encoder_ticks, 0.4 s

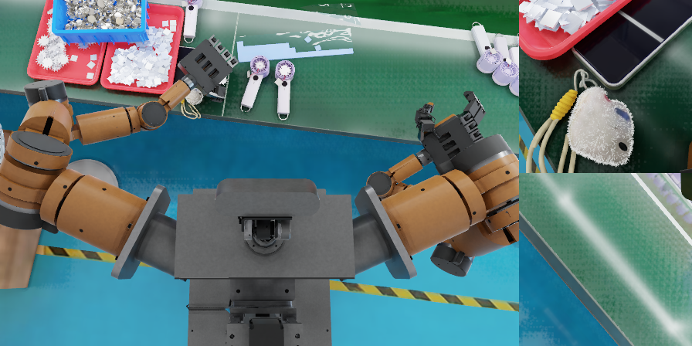R joints 85 -97 57 71 -106 -124 -44, 345 -558 140, 79 -1 -61, -1 100 -3, 91, tips -95 -65 156, -133 -160 151, -109 -180 149, -37 -91 43, -19 -109 35. L joints -118 -64 -30 80 -110 29 -95, 504 143 14, 11 13 -99, 99 -13 9, 45, tips -94 74 149, -105 126 148, -74 137 149, -37 90 43, -19 109 35. Camera -154 20 1358, 23 -1 -97, 0 -100 1
3012,948,2692,2852,841,633,1543,91,-95,-65,156,-133,-160,151,-109,-180,149,-37,-91,43,-19,-109,35,704,1324,1708,2956,801,2381,969,45,-94,74,149,-105,126,148,-74,137,149,-37,90,43,-19,109,35

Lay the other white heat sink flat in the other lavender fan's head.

3012,948,2692,2852,841,633,1543,91,-95,-65,156,-133,-159,151,-109,-180,149,-38,-91,42,-19,-109,34,725,1323,1724,2997,777,2417,1004,44,-94,74,149,-105,126,148,-74,137,149,-37,91,42,-19,109,35
